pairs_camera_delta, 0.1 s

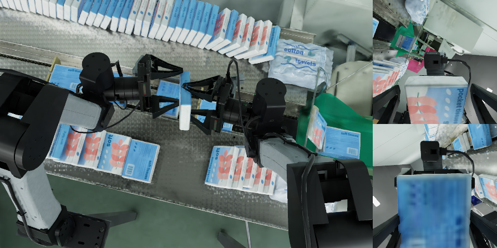R 5 -54 674, -95 -25 21, -1 65 76, 83. L -24 -88 704, 99 -4 10, 4 -67 -74, 97. Camera 901, 0 -27 -96

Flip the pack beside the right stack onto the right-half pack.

R: position x=+14 y=+4 z=+7 rotation rx=-0.6 ry=+2.4 rz=-2.1 grip=-13 | L: position x=-27 y=+10 z=+0 rotation rx=+0.5 ry=-1.0 rz=+1.6 grip=+1
